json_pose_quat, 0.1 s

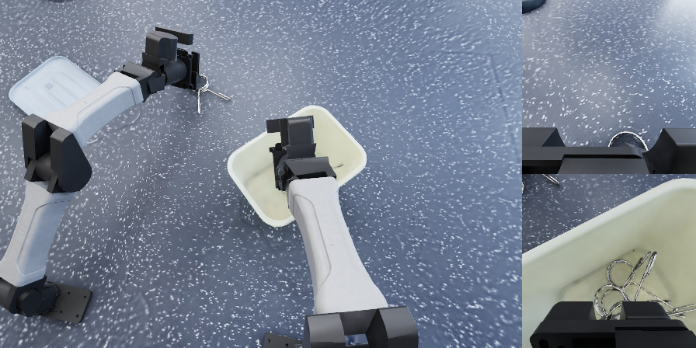R 368 -193 80, 46 15 -88, 31 -95 0, 5. L 659 152 19, 78 -7 -62, -9 -100 0, 45. Camera 129 -183 717, 36 8 -93, 20 -98 -1
{"right": {"position": [0.368, -0.193, 0.080], "rotation": [0.037, -0.956, -0.152, -0.247], "gripper": 0.005}, "left": {"position": [0.659, 0.152, 0.019], "rotation": [0.019, 0.898, -0.042, 0.437], "gripper": 0.045}}

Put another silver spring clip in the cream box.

{"right": {"position": [0.372, -0.189, 0.083], "rotation": [0.042, -0.954, -0.153, -0.256], "gripper": 0.000}}
